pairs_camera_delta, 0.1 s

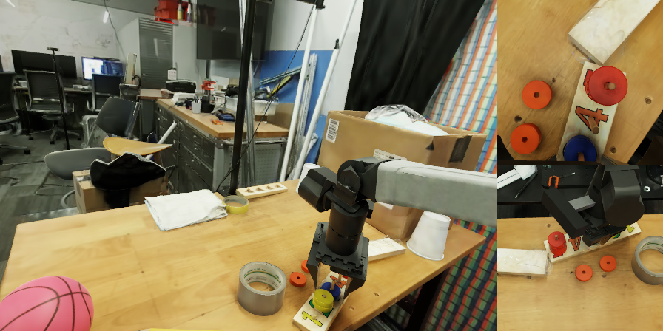R 162 240 529, 6 79 61, 92 20 -35, 52. Camera 409, 10 -94 -32

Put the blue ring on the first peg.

position x=+0 y=+0 z=+0 grip=-2
